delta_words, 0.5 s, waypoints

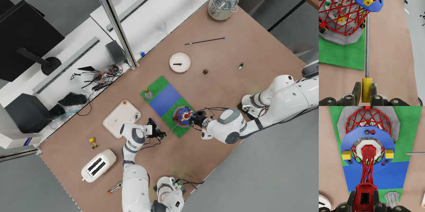R 219 908 61, -33 87 37, -74 0 -67, 25. L 36 1023 -84, 78 62 -13, 47 -71 -53, 14. Camera 1181, 0 99 14, 100 0 0

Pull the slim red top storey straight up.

R up 50 away 5 tipaway 0 close 25 L right 0 tipaway 0 close 14
